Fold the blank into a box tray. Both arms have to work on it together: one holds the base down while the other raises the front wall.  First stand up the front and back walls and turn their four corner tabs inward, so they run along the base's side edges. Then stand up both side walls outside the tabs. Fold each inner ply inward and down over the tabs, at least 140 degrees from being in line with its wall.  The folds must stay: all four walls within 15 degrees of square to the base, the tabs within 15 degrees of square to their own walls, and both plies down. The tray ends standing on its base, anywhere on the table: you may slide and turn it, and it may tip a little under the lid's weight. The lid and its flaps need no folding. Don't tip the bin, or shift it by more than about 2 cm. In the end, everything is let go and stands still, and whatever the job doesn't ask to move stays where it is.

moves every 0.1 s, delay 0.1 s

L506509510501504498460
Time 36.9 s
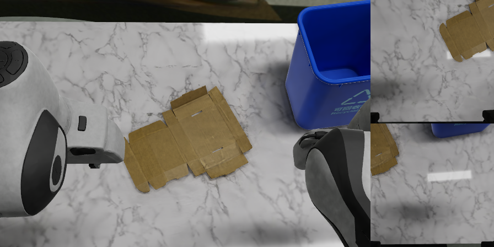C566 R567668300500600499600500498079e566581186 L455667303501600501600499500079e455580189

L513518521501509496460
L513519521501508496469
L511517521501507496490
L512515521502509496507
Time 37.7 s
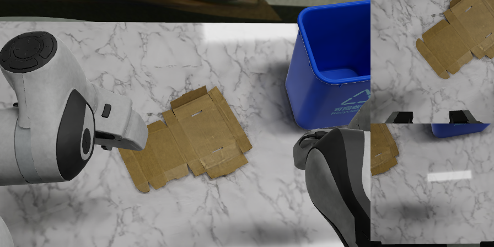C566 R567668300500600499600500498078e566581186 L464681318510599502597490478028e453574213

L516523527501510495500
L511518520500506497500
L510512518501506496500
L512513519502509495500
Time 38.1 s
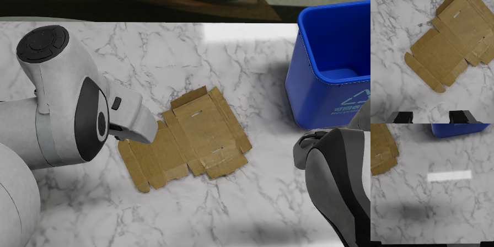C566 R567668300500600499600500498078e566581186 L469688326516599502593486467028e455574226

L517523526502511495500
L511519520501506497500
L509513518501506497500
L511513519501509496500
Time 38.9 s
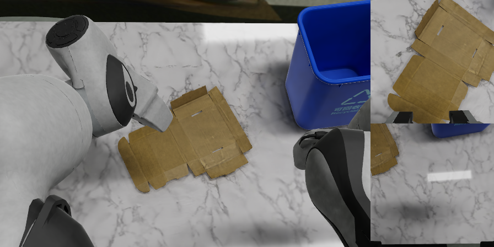C566 R567668300500600499600500498078e566581186 L479702342526597500581478446028e460580250

L516523527501511494500
L510519519500506497500
L510513518501506497500
L512512519502509496500
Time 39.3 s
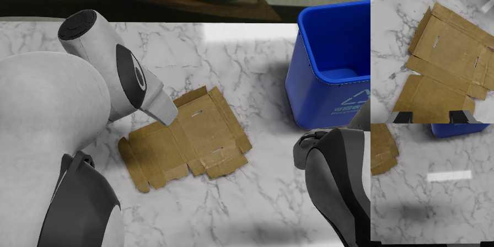C566 R567668300500600499600500498078e566581186 L484709350531595498572475436028e463586261

L516523526501510495500
L510519519500506497500
L509514517501506496500
L512512519502509495500
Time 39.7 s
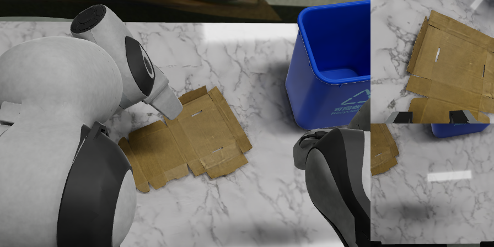C566 R567668300500600499600500498078e566581186 L489716357536593495563472428028e464593271

L515521525501510495500
L511519519500506497500
L508511514500505497500
L507506511501505497500
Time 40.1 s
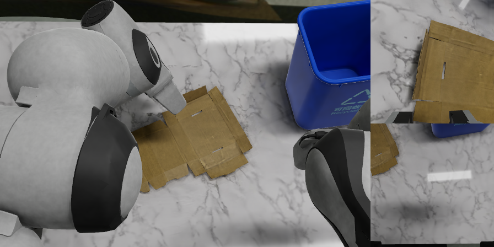C566 R567668300500600499600500498078e566581186 L493722365540591493553470421028e464600279

L507510513500505497500
L506512511500504498500
L505507508500504499500
L503504507500503499500
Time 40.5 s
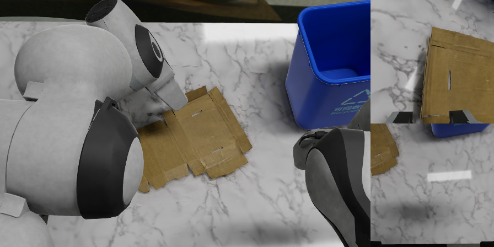C566 R567668300500600499600500498078e566581186 L496726369542590490547469417028e464605283

L503504506500502499500
L503506506500502499500
L503506505500502499500
L504505505500503499500
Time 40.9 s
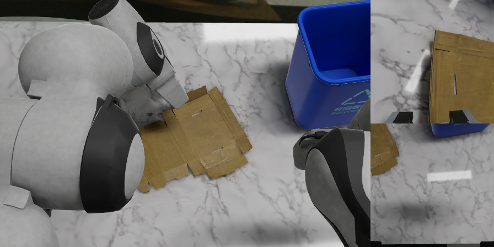C566 R567668300500600499600500498078e566581186 L497727371543590489544469416028e464607285

L502503504
L501501502
hold
hold
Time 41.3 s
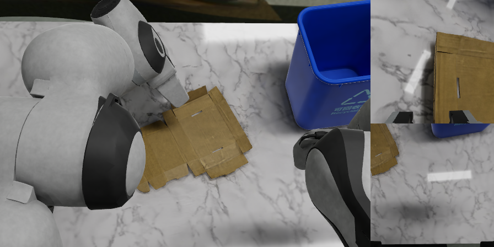C566 R567668300500600499600500498078e566581186 L498728372543589489542469415028e464609286

hold
L503506497
L506512494
L506517493
L503517495
L501512497
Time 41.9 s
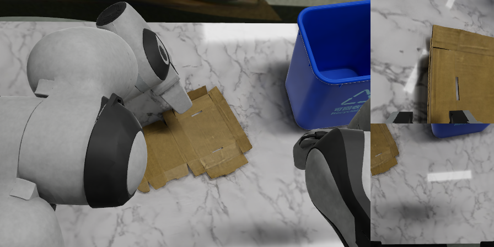C566 R567668300500600499600500498078e566581186 L500733370543589488542468415028e465611287

L501509498
L502505499
L501503500
L500501500501500499472
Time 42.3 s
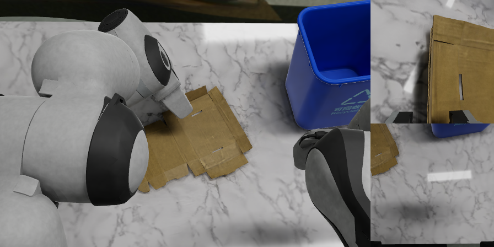C566 R567668300500600499600500498078e566581186 L500736369543589488542468415028e465612288

L500500500501500499472
L500501500501500500485
hold
hold
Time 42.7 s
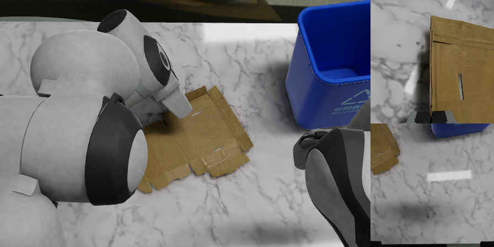C566 R567668300500600499600500498078e566581186 L500736369544589489542469415001e465612288

hold
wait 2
R492510507 L500498500
R484521514 L500497500
R485520513 L500497500
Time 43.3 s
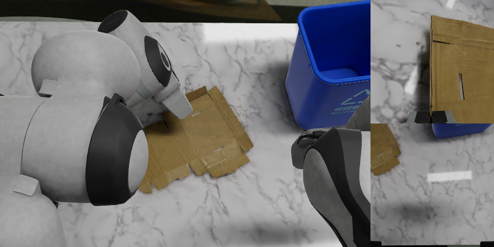C566 R565670302500600499600500498078e566580188 L500736369543589489542469414001e465612288

R486519512 L498498500499506500499
R485516513 L495499501499513500499
R483519513 L494499503499512500499
R483523516 L494501504499512500499
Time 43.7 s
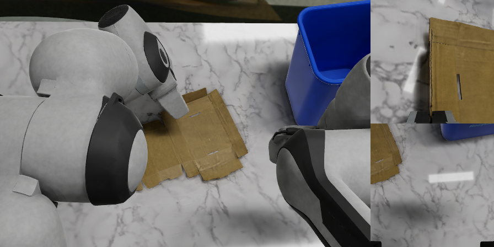C566 R559678307500600499600500498078e565577199 L499735369542589484532469410001e464612288

R484521516 L495501501500514500499
R484519513 L496500503499511500499
R483521514 L495499503499511500499
R483520516 L494500502500515500499
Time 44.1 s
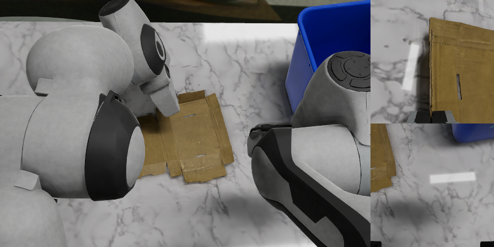C566 R553687312500600499600500498078e564574212 L497735370539589477516469406001e463615290

R483520514 L495500503500512500499
R484521514 L495500503499511500499
R486518514 L495500502499512500499
R484519513 L495500503499511500499
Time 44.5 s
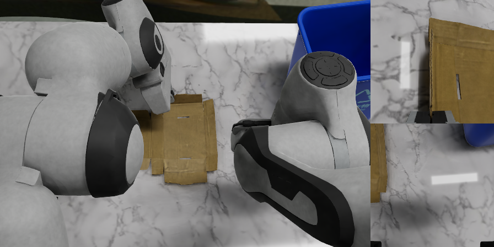C566 R546695318499600499600501498078e563574224 L495735371534589470498469405001e463617291

R491512508 L497500502500506500499
R494508507 L497501501500505500499
R494506506 L498501501500506500499
R492510507 L498501501499506500499
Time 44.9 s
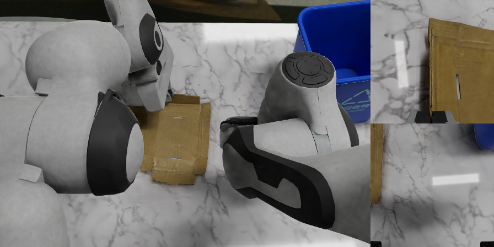C566 R542699321500600499600500498078e562575232 L494735371531589467488469406001e463619292

R493510506 L498501502499505500499
R496506505 L498501501500504500499
R496505504 L498500501500503500499
R496506504 L498500501499503500499
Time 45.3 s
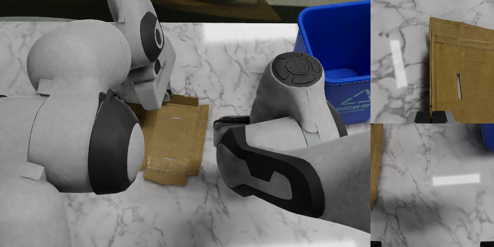C566 R540703323500600499600500498078e561576237 L493735371528589465481469407001e463620293

R495506505 L498500501499503500499
R495506505 L498501501500503500499
R497503503
R499502501
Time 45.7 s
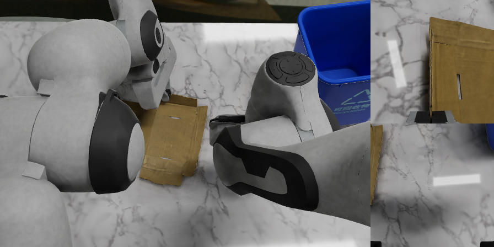C566 R538705325500600499600500498078e561577240 L493735372527589464478469408001e463621293

hold
hold
R496505504502492502500 L500501501500498501529
R492510507505485503500 L501502501500497500529
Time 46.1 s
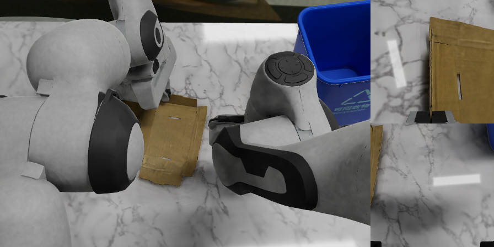C566 R538705325499600499600501500078e561577241 L492735372527589464478469408004e463621293

R490514509505483505500 L502488505500498500524
R491514508505483505500 L502473508
R495507506503489503500 L501474507
R495508506503489503500 L498485493505500500500
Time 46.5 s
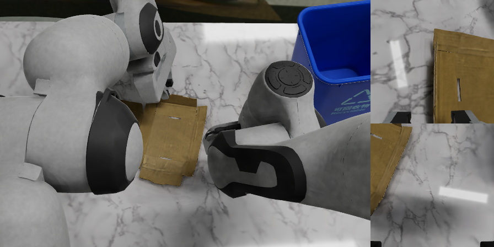C566 R534710328493600506597505523078e560579246 L493729374528589465480469407031e462618291

R492510507504484504500 L497497481511500500500
R490513510506482505500 L496497469517500499500
R491514509505482505500 L495494465518500499500
R491512509505483505500 L494503463515499499540e486468474
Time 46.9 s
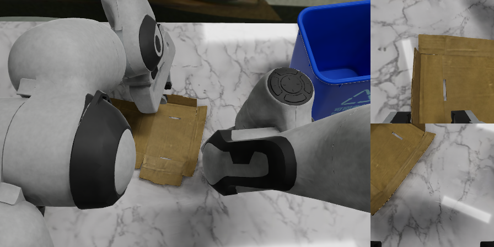C566 R531714331487599510589507546078e560581252 L492726367528594480479486403031e461607284

R491512509505483505500 L495508463512499499540e483478481
R495508506503490503500 L497504479507500499535
R495508505503490503500 L496508480502500500514
R492507507504485504500 L500514477499500500505
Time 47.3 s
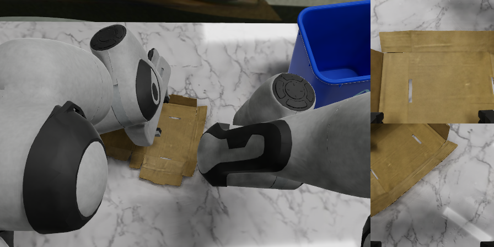C566 R528718334479597512577508563078e562584258 L490729354529596494479500402074e456598277

R493508506503490504500 L499514478e488501500
R495510507503489504500 L499516490e485507507
R492509507505484504500 L499518502
R489512509505482505500 L501520501
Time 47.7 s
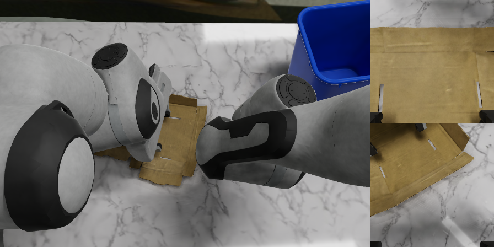C566 R525721336473595513563508578078e567588264 L490734348529596493479499402075e453599278

R492514510505482505500 L505515500
R494507506503490503500 L501503501e491504503
R495505505503492503500 L498502502e488504503
R494505504504489502500 L498505501
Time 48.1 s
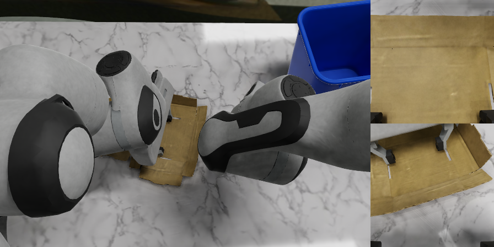C566 R523725339465593512545506589078e574593271 L491739348528596493478499402075e452603281

R494508506503489503500 L499506500
R498506505501494502500 L502503501
R497503504501495502500 L500502501
R495503502502493502500 L499502501e492503502
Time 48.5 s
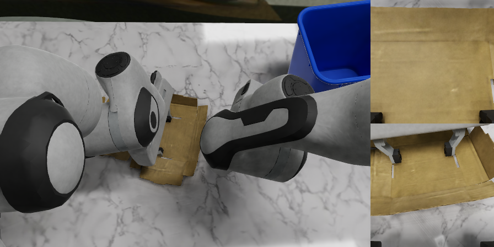C566 R521727341461591511534503594078e578597274 L491740348529596493478499402075e450604282

R496506503502492503500 Le491503502
R497507505502492503500
R497504505502493502500
R497502502501496501500
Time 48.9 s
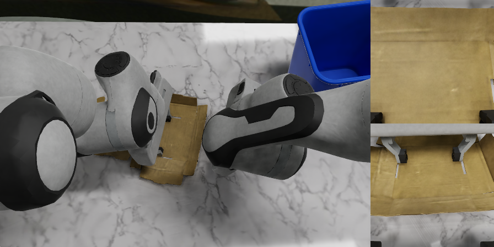C566 R519729342457590509523501597078e581600277 L491740348529595493479499402075e448604283

hold
hold
hold
hold
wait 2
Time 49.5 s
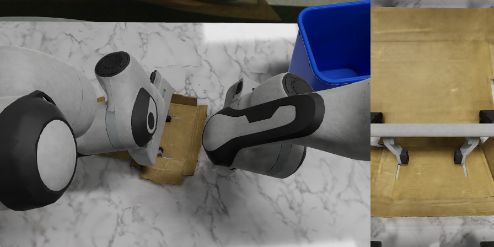C566 R519730342457590509521500598078e582601278 L491740348529596493479499402075e448604283

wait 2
R495511502500499500500 L500503500
R489523505500498500500 L500504500
R487526506 L500504500
R490520505 L500504500
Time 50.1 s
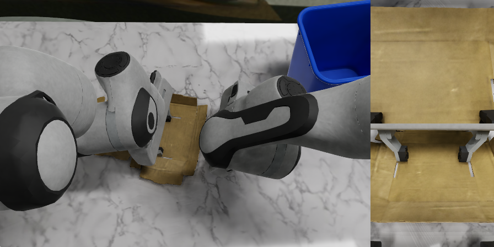C566 R516735343456589508519501598078e581605281 L491740348529596493479499402075e448604283

R492506503 L500504500
R490500503 L500504500
R488495503 L500504500e493504503
R490492503 L500504500e493504503
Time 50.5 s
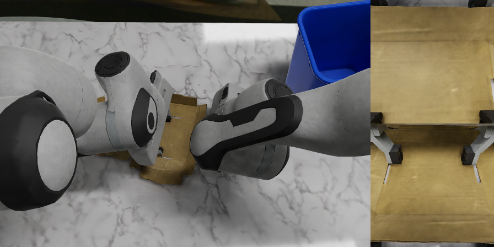C566 R512738344456589508519501598078e578608284 L491740348529596493479499402075e448604283

R493492503 L500504500
R493494502 L500504500
R495498501 L500504500
L500504500
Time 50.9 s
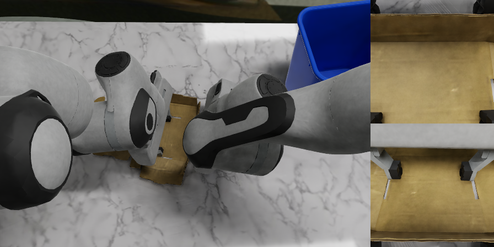C566 R508735345456589508519501598078e576607284 L491740348529596493479499402075e446605283

R504503503500499499500 L500504500
R506506505 L500504500
R507507513500496500500 L500504500
R506506520500494500500 L500504500
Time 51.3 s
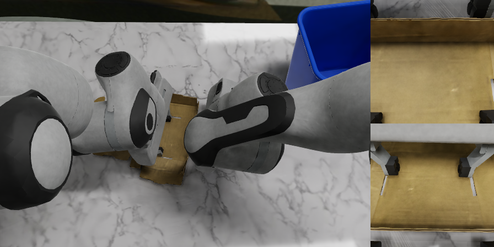C566 R510737346457590507517500599078e576608284 L491740348529596493479499402075e446605283

R501503519500492500500 L500504500
R496502512500490500500 L500504500
R490501503500487500500 L500504500
R491501501500485500500 L500504500
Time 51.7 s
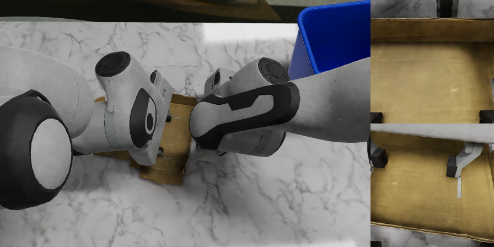C566 R510738352456590502504500600078e577611286 L491740348529596493479499402075e446605283

R491500498499486500500 L500504499
R488500495499487501500 L500504499
R489500495500493501500 L501504499
R491499496 L502504499
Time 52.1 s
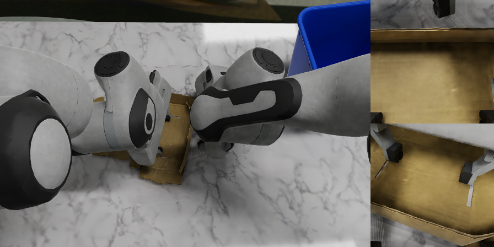C566 R508738352456590493486500599078e578613287 L490740348529596493479499402075e446605283

R505500500500508500500 L501504499
R512499498500515499500 L501504499
R512499493501518499500 L501504499
R506499489500518499500 L501504499
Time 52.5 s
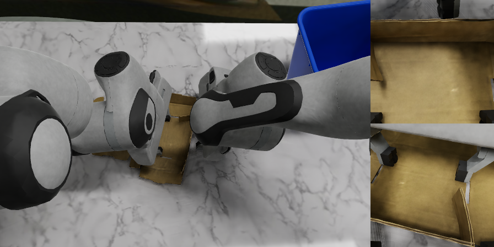C566 R510738351456590499499501600078e578612287 L490740348529596493479499402075e446605283

R500500484500514500500 L501504499
R498500480501510500500 L501504499
R497499475501509500500 L501504499
R495499473500508500500 L501504499
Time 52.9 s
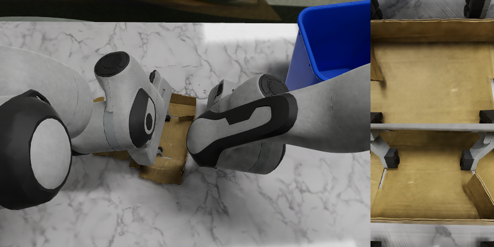C566 R510738345456590507518501598078e576609285 L490740348529596493479499402075e446605283

R493499481500510500500 L501504499
R491499490500512500500 L501504499
R490499499501515499500 L501504499
R491500502500518499500 L501504499
